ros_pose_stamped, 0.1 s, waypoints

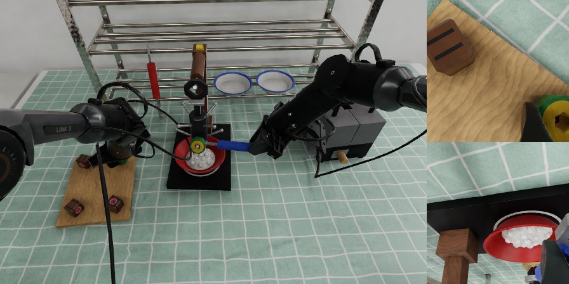R 386 -70 107, 15 52 -84, -96 27 0, 20. L 437 248 27, 38 32 -87, 63 -78 -1, 31. Camera 0 29 528, 69 -2 -72, -3 -100 -1
right_pose: {position: {x: 0.3864, y: -0.0701, z: 0.1073}, orientation: {x: -0.579, y: 0.765, z: 0.171, w: 0.227}}
right_gripper: {position: 0.0199}
left_pose: {position: {x: 0.4369, y: 0.2483, z: 0.0272}, orientation: {x: -0.911, y: -0.323, z: -0.242, w: 0.089}}
left_gripper: {position: 0.0314}

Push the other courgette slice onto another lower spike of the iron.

right_pose: {position: {x: 0.3862, y: -0.0706, z: 0.1063}, orientation: {x: -0.581, y: 0.762, z: 0.170, w: 0.229}}
right_gripper: {position: 0.0000}
left_pose: {position: {x: 0.4369, y: 0.2483, z: 0.0422}, orientation: {x: -0.911, y: -0.321, z: -0.242, w: 0.089}}
left_gripper: {position: 0.0255}
